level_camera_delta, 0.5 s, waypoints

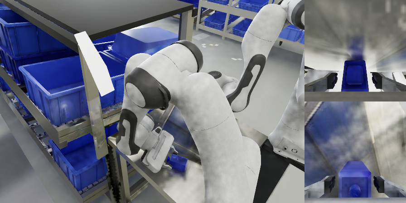R 263 782 829, 0 100 0, 97 0 23, 72. L 88 810 621, 80 51 -33, 38 0 92, 66. Camera 843, 0 61 79, 100 0 0

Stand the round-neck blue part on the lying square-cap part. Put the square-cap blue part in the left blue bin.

R500500500500500500498 L502498498499500500499
